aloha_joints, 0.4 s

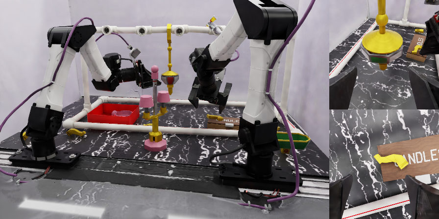R joints 30 89 51 -13 29 38, 351 -178 90, 71 -16 -68, -29 -96 -7, 92. L joints -14 118 58 71 57 -10, 437 49 176, 33 -94 11, -94 -33 0, 89. Camera -589 -155 383, 94 15 -31, 16 -99 0
[-0.242, 2.065, 1.019, 1.239, 0.991, -0.170, 0.96, 0.522, 1.561, 0.885, -0.235, 0.503, 0.671, 0.99]

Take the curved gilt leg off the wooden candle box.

[-0.242, 2.065, 1.019, 1.239, 0.991, -0.170, 0.97, 0.476, 1.605, 0.945, -0.336, 0.491, 0.739, 1.00]
